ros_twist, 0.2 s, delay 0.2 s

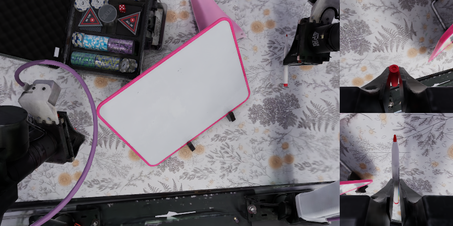R 393 -335 101, 22 24 -94, -7 -96 -26, 9. L 245 192 194, 42 -28 -86, -17 -96 23, 10. Camera 237 -20 754, 7 0 -100, -9 -100 -1

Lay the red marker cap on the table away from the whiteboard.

right_twist: {linear: {x: 0.117, y: -0.080, z: -0.086}, angular: {x: -0.22, y: 0.13, z: -0.16}}
right_gripper: {position: 0.000}
left_twist: {linear: {x: 0.036, y: 0.164, z: -0.211}, angular: {x: 0.41, y: 0.39, z: 0.03}}
left_gripper: {position: 0.000}
